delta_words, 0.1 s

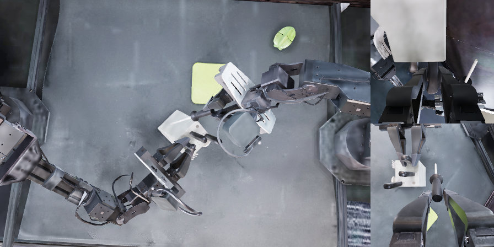R 58 713 175, -66 74 -8, -63 -49 60, 14. L 13 825 121, 73 -2 68, -56 -59 58, 15. Camera 973, 1 98 20, 100 -1 0

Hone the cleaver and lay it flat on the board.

R right 0 close 14 L right 2 up 6 near 5 tipaway 0 close 15
